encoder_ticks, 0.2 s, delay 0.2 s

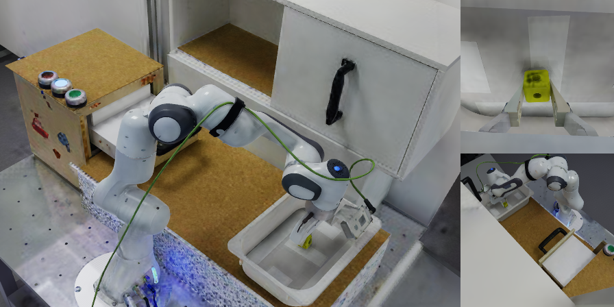R joints 10 14 -62 -121 20 119 -108, 350 -394 26, 0 16 -99, -100 0 0, 35. Camera -630 -853 1284, 59 47 -66, 65 -76 5
2159,2210,1337,669,2276,3403,825,35

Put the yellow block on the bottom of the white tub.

2162,2203,1335,667,2274,3396,827,0
